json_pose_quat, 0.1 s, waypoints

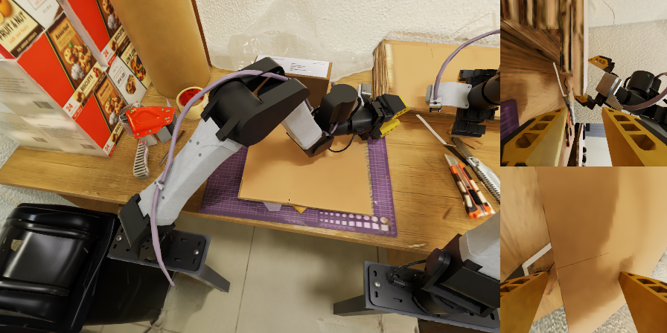R 438 -383 67, 48 -3 -87, 87 -3 49, 94. L 389 -237 81, 35 -93 -7, 1 -7 100, 45. Camera -88 -7 581, 49 17 -85, 18 -98 -9
{"right": {"position": [0.438, -0.383, 0.067], "rotation": [0.184, 0.697, 0.672, 0.170], "gripper": 0.094}, "left": {"position": [0.389, -0.237, 0.081], "rotation": [0.669, 0.721, 0.125, 0.125], "gripper": 0.045}}

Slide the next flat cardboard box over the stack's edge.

{"right": {"position": [0.415, -0.384, 0.057], "rotation": [0.159, 0.703, 0.676, 0.154]}, "left": {"position": [0.392, -0.241, 0.077], "rotation": [0.673, 0.719, 0.129, 0.117], "gripper": 0.044}}
